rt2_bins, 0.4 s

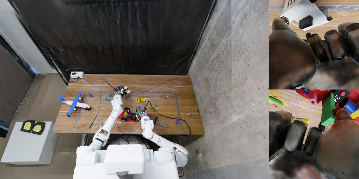R 447 -77 124, 11 24 -97, -97 26 -4, 26, tips -27 -143 238, -26 -179 240, -7 -144 142, 13 -146 138, 32 -150 128. L 718 40 97, 28 -41 -87, 83 55 1, 50, tips -38 139 234, -38 201 235, -12 152 144, 5 158 133, 24 162 123. Camera -106 -29 1373, 55 -2 -83, -2 -100 2

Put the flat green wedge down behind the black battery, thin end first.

0 128 128 122 128 128 128 255 128 128 128 128 128 128 128 128 128 128 128 128 128 128 128 128 128 128 128 128 128 115 128 128 128 128 128 128 128 128 128 128 128 128 128 128 128
